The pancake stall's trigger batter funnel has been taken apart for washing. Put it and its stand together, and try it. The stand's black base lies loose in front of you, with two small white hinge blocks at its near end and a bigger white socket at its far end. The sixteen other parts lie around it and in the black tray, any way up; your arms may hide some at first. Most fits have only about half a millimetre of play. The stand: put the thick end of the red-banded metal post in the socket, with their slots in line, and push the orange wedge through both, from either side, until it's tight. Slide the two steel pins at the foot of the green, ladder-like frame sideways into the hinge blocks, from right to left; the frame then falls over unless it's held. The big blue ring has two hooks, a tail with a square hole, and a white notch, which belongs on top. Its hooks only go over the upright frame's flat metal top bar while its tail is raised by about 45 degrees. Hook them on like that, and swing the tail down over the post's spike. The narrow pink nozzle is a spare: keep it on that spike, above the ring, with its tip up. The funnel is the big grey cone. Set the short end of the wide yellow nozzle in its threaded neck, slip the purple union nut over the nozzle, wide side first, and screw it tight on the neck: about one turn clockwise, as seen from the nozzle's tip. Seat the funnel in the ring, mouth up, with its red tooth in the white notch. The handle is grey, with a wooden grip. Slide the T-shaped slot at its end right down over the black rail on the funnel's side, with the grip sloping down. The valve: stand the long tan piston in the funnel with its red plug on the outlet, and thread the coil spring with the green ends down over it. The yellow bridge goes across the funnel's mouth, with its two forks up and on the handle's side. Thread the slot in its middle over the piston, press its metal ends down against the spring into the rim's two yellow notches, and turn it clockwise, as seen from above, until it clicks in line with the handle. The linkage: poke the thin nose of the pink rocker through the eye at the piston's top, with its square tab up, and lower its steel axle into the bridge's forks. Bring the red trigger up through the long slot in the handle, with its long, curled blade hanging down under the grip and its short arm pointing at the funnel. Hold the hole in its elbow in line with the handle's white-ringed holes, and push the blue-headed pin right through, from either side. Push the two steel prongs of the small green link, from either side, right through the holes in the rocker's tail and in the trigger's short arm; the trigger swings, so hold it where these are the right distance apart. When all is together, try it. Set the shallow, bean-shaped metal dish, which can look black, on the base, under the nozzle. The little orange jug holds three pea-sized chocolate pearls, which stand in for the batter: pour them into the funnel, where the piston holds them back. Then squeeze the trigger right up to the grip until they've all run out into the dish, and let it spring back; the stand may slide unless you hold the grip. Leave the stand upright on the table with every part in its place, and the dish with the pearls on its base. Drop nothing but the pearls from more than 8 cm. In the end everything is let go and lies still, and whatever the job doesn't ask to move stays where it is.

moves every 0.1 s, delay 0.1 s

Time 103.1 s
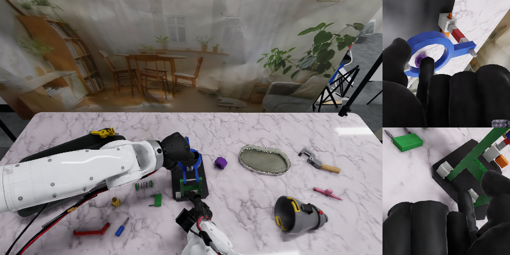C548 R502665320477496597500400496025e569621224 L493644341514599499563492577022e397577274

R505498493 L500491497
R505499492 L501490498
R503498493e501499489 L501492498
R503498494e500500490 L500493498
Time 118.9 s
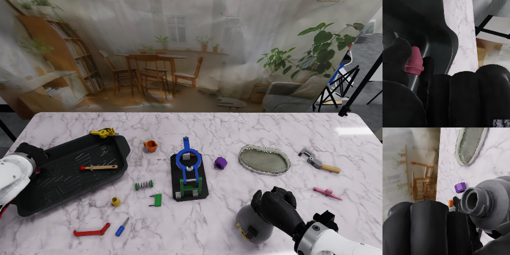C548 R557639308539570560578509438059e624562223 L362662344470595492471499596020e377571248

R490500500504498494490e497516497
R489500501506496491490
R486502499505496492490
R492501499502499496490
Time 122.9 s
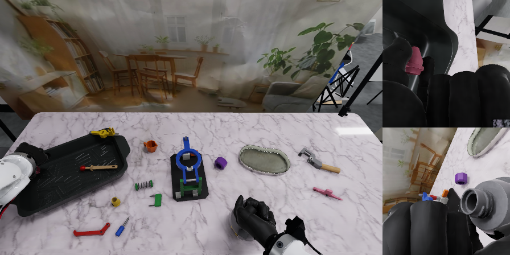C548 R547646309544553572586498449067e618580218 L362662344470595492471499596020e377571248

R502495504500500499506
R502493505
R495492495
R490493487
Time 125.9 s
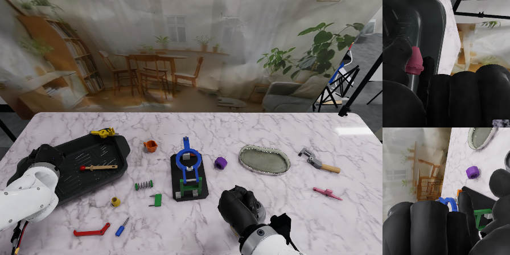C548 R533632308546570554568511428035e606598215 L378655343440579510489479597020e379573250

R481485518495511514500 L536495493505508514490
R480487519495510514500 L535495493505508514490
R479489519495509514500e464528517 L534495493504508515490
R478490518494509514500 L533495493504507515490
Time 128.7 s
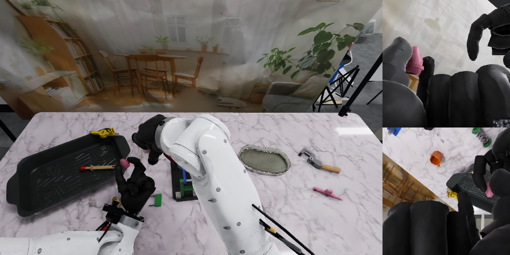C548 R472619332473595486544499410035e541617249 L454633334442455568579487559020e401596262

R501502501 L519494498503506510490
R501502500 L516495498503505508490
R501502500 L520495497504505510490
R501502500 L520495497504505510490e511489518
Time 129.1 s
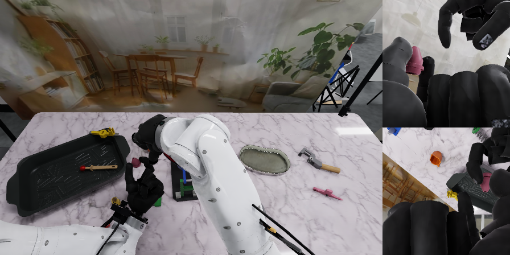C548 R472619332473595486544499410035e541617249 L463630333455443569585496552020e404593269

L510498498502502506490e511489518
L510497498502503505490
L510498498502503506490
Re505499504 L510497498502503505490
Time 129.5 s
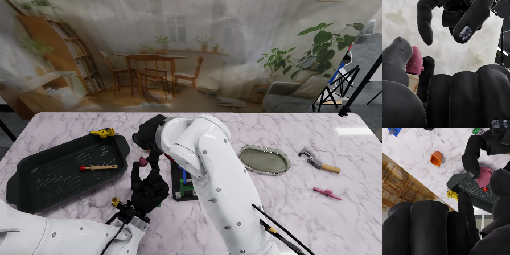C548 R472619332473595486544499410035e541617249 L467628332463437568587502549020e408590274

Re505499504 L508498498501502504490e509491513
L508499498501502504490e511490514
L510497498502503504490
L507498499501502504490
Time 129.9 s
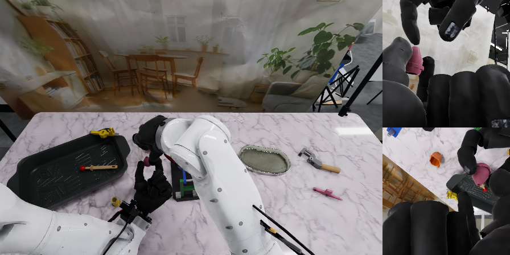C548 R472619332473595486544499410035e542617250 L471627332468434568588505547020e410587277

L506499499500501503490
L503500498
L501501498e504497504
Le504497504
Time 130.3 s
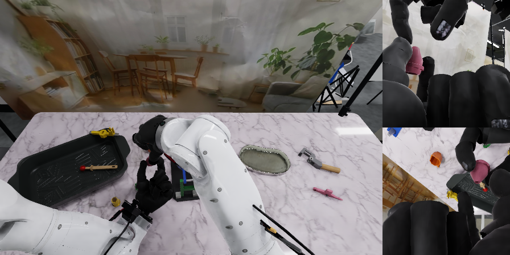C548 R472619332473595486544499410035e542617250 L472627332470433568588508546020e411586278

hold
hold
hold
hold
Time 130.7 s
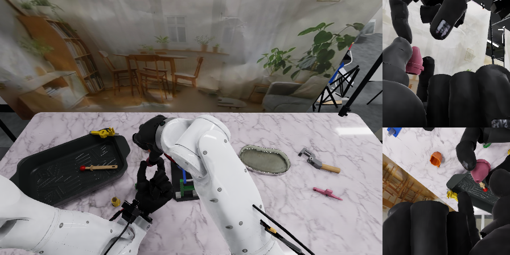C548 R472619332473595486544499410035e543617250 L472627332471433568589508546020e411586279

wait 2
R500508501499498500500
R500515502498496501500
R502514502498497500500
R503512502499498500500
R501511501499498500500
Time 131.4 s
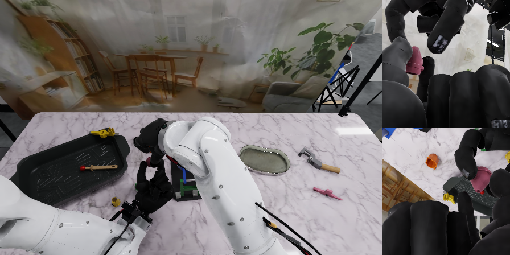C548 R472624332473595483548498413035e544617250 L472627332471433568589508546020e411586279

R502512501498498500500
R501509500
R502507501
R501507500
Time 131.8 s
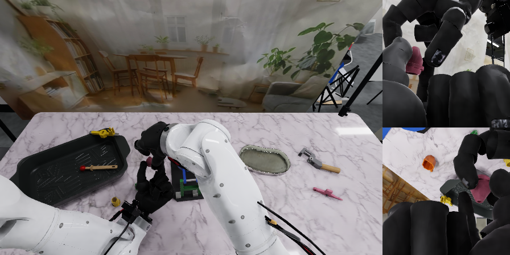C548 R472627333473594481550497413035e545618250 L472627332471433568589508546020e411586279

R499505499500500500492
R498502497500500500492
R497500497500500500478
R496499497500500500482
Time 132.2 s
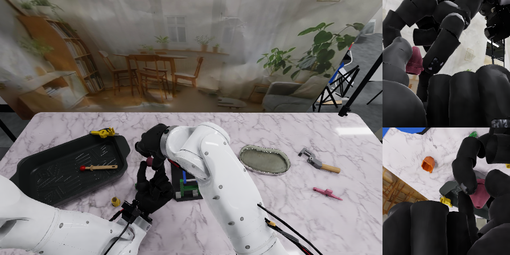C548 R472629332473594481550497413024e545618249 L472627332471433568589508546020e411586279

R497499498500500500491
R497499498500499500491
R497499498500499500491
R498499498
R498499498
R497499498
R497499498
R498499498
R498499498
R497499498
R497499498
R498499498
R498499498
R497499498
R497499499
R498499498
R498499498
R498499498
R498499498
R498499499
R498499499
R498499499
R498499499 L500500500500500500514
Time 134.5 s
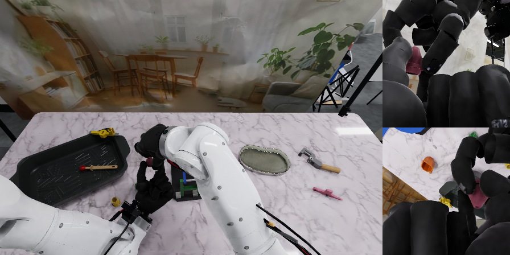C548 R472629332474595481550496413023e545618249 L472627331470433568589508546020e411586279

R498499499 L500500500500500500510
R498499499 L500500501500500500506
hold
hold
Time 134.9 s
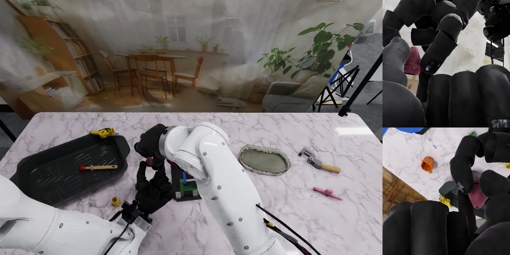C548 R472629332474595481550496413023e545618249 L472627331471433568589507546023e411586279

hold
L501500500500500500509
L501499499500500500509
L501498498500500500505
L501497497
L503508492
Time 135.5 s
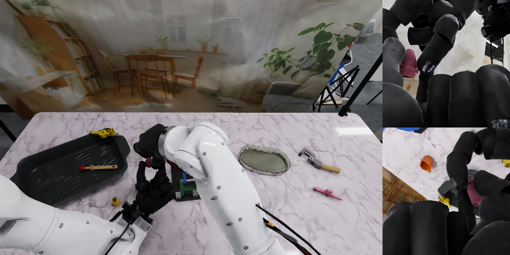C548 R471628332473594481551496414017e545618249 L473626331471433568589507545030e412587279

L503518489
L504522488
L501514493
L501510495
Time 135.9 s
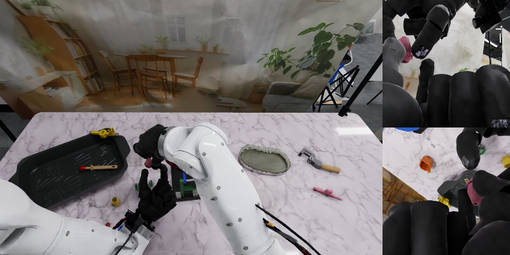C548 R471629331474594480551496414016e545618249 L474633327471433568589508545030e414590277

L501509495
L501510494
L500509495
L501508496
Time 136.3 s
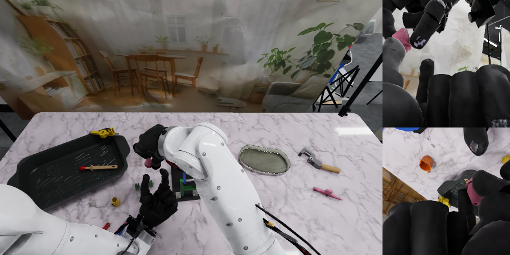C548 R471628331474594480551496414016e545618249 L475636325471433568589508545030e416593276

L501507496
L500507497
L500507497
L500504498
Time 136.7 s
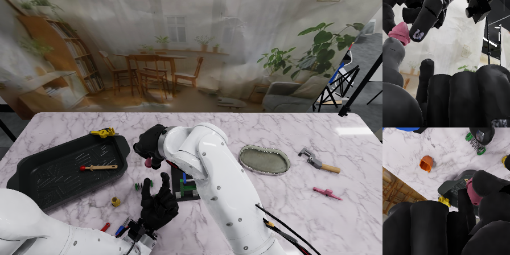C548 R471628332474594481551496414016e545618249 L475639323471433568589508545030e417595275

L500502499
hold
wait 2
R508496512500498500500
R516493524501495500500
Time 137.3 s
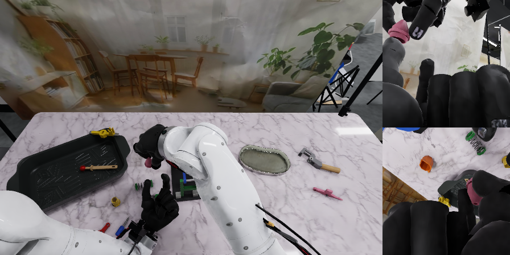C548 R471628333473594480552497415016e545617251 L476639323471433568589508545030e418596275

R517495523501496499500
R517497523501496499500
R518496526501494499500
R518497523501496498500
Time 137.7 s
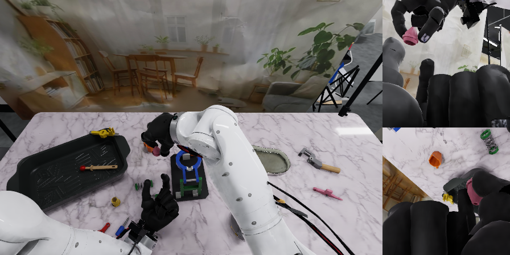C548 R478625343476595480559498419016e548613259 L475639323471433568589508545030e418596274

R517498523500496499500
R518500526500494499500
R518501523501496499500e521485522
R516504522500496499500e524483521
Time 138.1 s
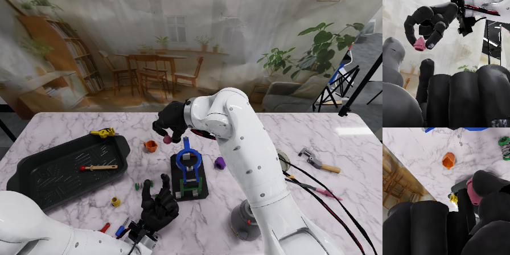C548 R484623352477595480564500423016e552608267 L475639323471433568589508545030e418596274

R519510525500494498500
R516509520500496498500
R514515517500497498500
R511519516500496499500e516483514
